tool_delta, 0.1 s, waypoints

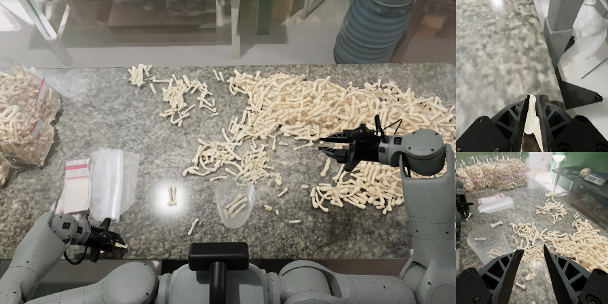R 255 824 422, -75 54 38, 45 0 89, 32. L -404 1178 197, 55 83 -9, -17 1 -99, 12. Camera 1195, -2 90 44, 100 2 0

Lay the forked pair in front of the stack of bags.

R500501500500500500501 L499502502500500500508
